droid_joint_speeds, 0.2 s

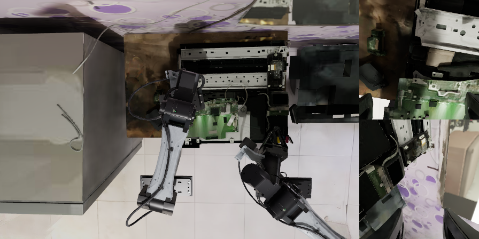R joints 49 58 48 -46 48 -43, 249 -134 221, 81 -21 -55, 53 -13 84, 37. L joints -14 107 102 -81 -4 -25, 355 154 181, 8 5 -100, 19 -98 -3, 86. Camera 399 96 1118, -12 7 -99, -1 -100 -7

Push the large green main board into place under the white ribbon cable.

[0.00, 0.00, 0.00, 0.00, 0.00, 0.00, 0.61, 0.06, -0.01, 0.06, -0.05, -0.02, 0.05, 0.13]
